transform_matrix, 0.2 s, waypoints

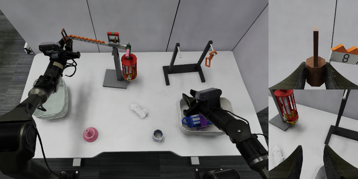R 291 -197 245, 78 41 -47, 46 -89 -1, 29. L 529 292 284, 99 -12 -8, -12 -99 0, 25. Camera -1 11 857, 46 0 -89, -1 -100 0
right matrix: 0.420 0.456 0.785 0.291 0.204 -0.890 0.408 -0.197 0.884 -0.012 -0.467 0.245; gripper: 0.029
left matrix: 0.075 -0.121 0.990 0.529 -0.004 -0.993 -0.121 0.292 0.997 0.005 -0.075 0.284; gripper: 0.025

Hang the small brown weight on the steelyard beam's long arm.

right gripper: 0.030
left matrix: 0.083 -0.106 0.991 0.526 -0.004 -0.994 -0.106 0.279 0.997 0.004 -0.083 0.280; gripper: 0.000
